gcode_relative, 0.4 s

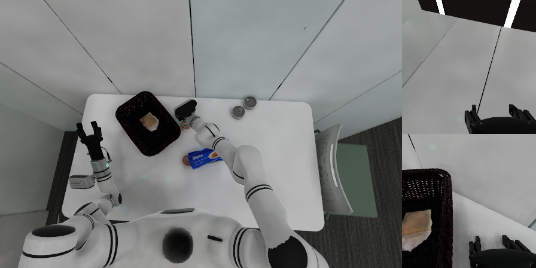R 509 58 26, 57 41 -71, 57 -82 -1, 44. L 342 382 269, 83 18 52, -1 -94 34, 62. Camera 122 -55 958, 28 2 -96, 3 -100 -1

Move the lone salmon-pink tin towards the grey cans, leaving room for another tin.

T1 G91 G1 X-24.7 Y-19.8 Z22.9 A-1.3 B1.5 C10.4 S62.0
